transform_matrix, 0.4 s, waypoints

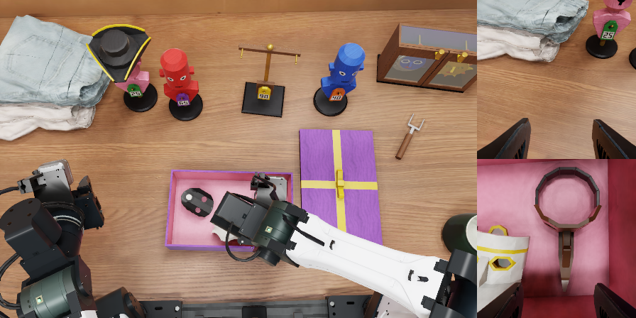R 178 -23 95, 29 -2 -96, -11 -99 -2, 46. L 234 320 204, 81 15 -57, 19 -98 1, 42. Camera 34 33 899, 33 -1 -94, -2 -100 0
right matrix: 0.949 -0.115 0.293 0.178 -0.114 -0.993 -0.017 -0.023 0.293 -0.017 -0.956 0.095; gripper: 0.046
left matrix: 0.554 0.191 0.810 0.234 0.112 -0.982 0.154 0.320 0.825 0.005 -0.565 0.204; gripper: 0.042

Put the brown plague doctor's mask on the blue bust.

right matrix: 0.957 -0.110 0.267 0.177 -0.109 -0.994 -0.020 -0.031 0.268 -0.010 -0.963 0.071
left matrix: 0.562 0.187 0.806 0.234 0.113 -0.982 0.149 0.320 0.820 0.008 -0.573 0.204
